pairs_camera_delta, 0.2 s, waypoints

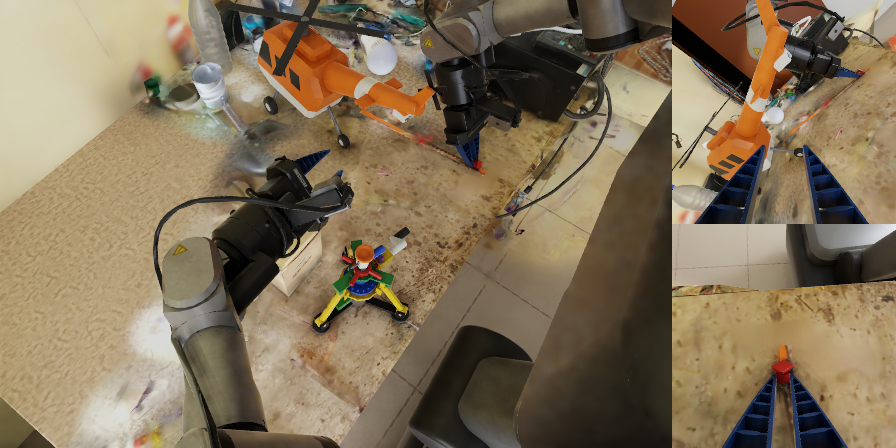R 295 -140 896, 35 72 60, -66 65 -38, 13. L -10 -95 670, 56 -63 54, 51 78 37, 36. Camera 733, 0 -48 -88

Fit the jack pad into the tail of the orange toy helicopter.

R: position x=+7 y=-9 z=-20 rotation rx=-0.8 ry=+0.3 rz=+3.3 grip=-13 | L: position x=+0 y=+0 z=+0 rotation rx=+0.0 ry=-0.1 rz=+0.0 grip=+1
